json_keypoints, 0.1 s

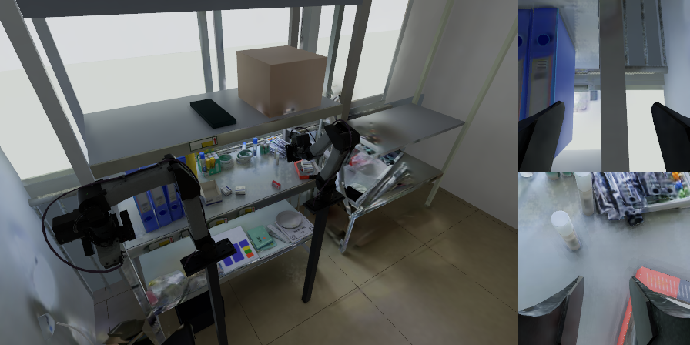R 335 -349 78, 89 -15 -44, -15 -99 2, 47. L 112 597 233, 48 2 -87, 1 100 2, 87. Camera -678 503 901, 69 -43 -58, -53 -85 0
{"right": {"points": [228.4, -331.0, 129.8, 340.1, -315.6, 76.9, 330.0, -381.5, 78.4]}, "left": {"points": [54.2, 595.3, 337.8, 112.7, 650.7, 234.0, 111.9, 543.8, 231.6]}}

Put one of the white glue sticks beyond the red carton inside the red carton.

{"right": {"points": [249.8, -319.4, 133.5, 360.9, -292.6, 84.5, 357.5, -358.2, 84.7]}, "left": {"points": [54.1, 595.2, 338.0, 112.8, 650.6, 234.3, 111.9, 543.6, 231.9]}}
